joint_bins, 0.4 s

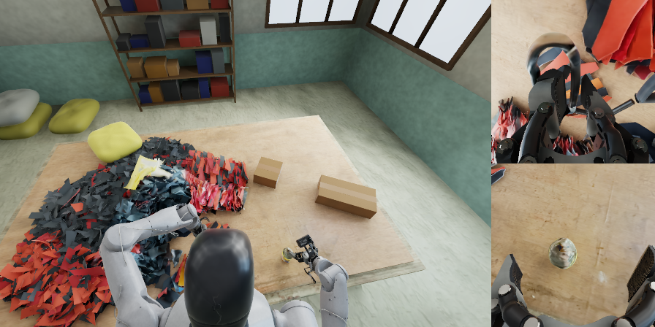R joints -111 -62 126 -124 -38 -36 56, 361 -351 208, 72 39 -57, 48 -88 1, 121. L joints -19 -53 38 -87 100 -38 40, 397 136 165, -18 -40 -90, -47 84 -28, 11. Camera -44 -65 1324, 66 0 -75, 2 -100 1

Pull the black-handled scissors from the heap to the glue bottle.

128 128 128 128 128 128 128 255 122 90 125 117 134 102 99 0
